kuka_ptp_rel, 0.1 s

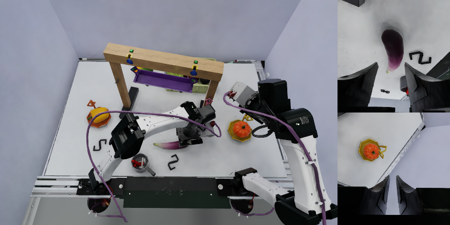R joints 16 58 87 -76 13 -45, 216 -308 322, 71 -3 -71, 58 -54 61, 15. L joints -63 125 108 -69 -1 19, 200 -46 67, 4 -5 -100, -99 -15 -3, 56. Camera -172 21 944, 51 -1 -86, 0 -100 1

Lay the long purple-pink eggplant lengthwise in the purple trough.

R: GRIP(13.7)
L: PTP_REL {A1 0.02, A2 0.02, A3 -0.05, A4 0.12, A5 0.11, A6 0.02}
L: GRIP(55.9)
